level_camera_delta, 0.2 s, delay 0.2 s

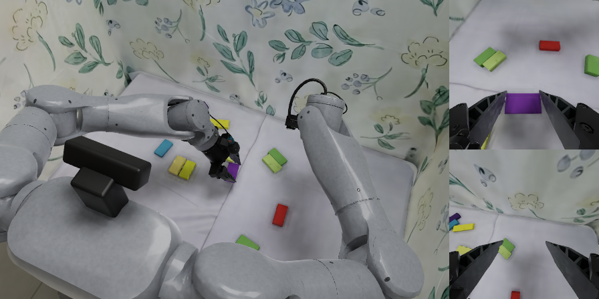R 234 842 614, 15 84 52, 96 -1 -26, 78. L 29 985 563, 52 84 -14, -25 0 -97, 59. Camera 1032, 0 84 55, 100 0 0

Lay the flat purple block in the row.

L507520466501518500489
